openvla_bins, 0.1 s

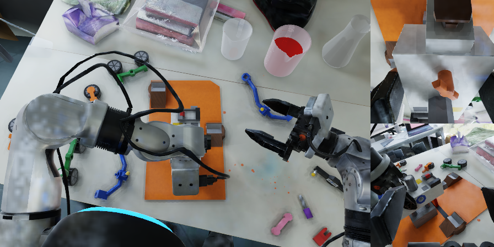R 141 -13 521, -85 -41 33, 52 -68 51, 75. L 0 51 599, 0 13 99, -100 0 0, 64. Camera 682, 0 -37 -93

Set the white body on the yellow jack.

128 128 128 128 128 128 238 128 128 129 128 128 128 154
